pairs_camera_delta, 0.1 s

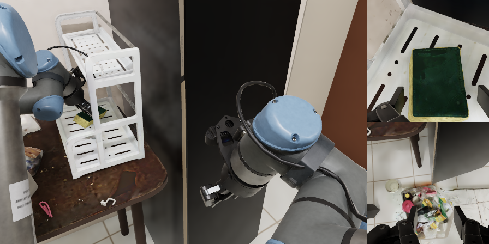R 83 158 651, -17 51 84, 91 -24 34, 48. L -347 -34 1138, 16 44 88, 80 47 -38, 87. Camera 698, 0 -81 -58

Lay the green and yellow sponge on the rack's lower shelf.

R: rotation rx=-0.1 ry=+0.1 rz=+0.0 grip=-1 | L: position x=-25 y=+6 z=-17 rotation rx=-7.9 ry=+1.7 rz=-3.4 grip=-1
